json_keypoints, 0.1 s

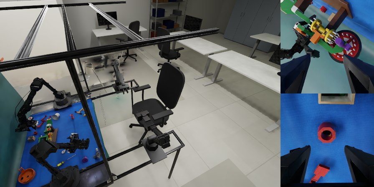R 264 -135 68, 1 0 -100, 99 -14 1, 44. L -55 197 136, 62 -70 -36, 42 68 -60, 41. Camera -346 1033 1182, -32 -70 -63, -91 42 0
{"right": {"points": [263.1, -135.5, 188.2, 233.0, -130.7, 67.9, 295.9, -139.9, 68.6]}, "left": {"points": [-128.9, 280.7, 179.8, -42.1, 217.5, 118.1, -68.0, 175.8, 154.7]}}

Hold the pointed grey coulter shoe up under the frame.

{"right": {"points": [264.2, -137.3, 188.5, 233.4, -131.6, 68.2, 297.1, -141.6, 68.7]}, "left": {"points": [-147.2, 284.6, 187.9, -71.8, 219.7, 113.9, -87.7, 179.8, 158.9]}}
